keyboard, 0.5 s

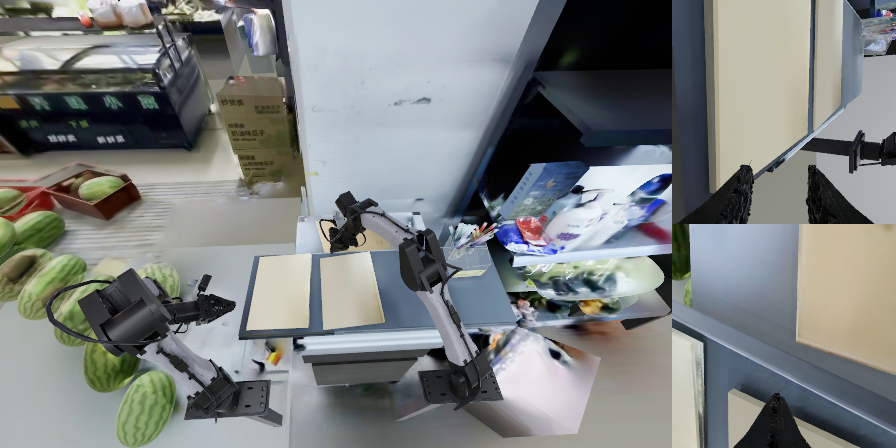R -11 848 557, -49 87 -4, 85 49 21, 0. L -310 803 328, 84 44 32, 48 -87 -7, 29. Camera 885, 0 78 62, 100 0 0

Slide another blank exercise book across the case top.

R> f10 s1
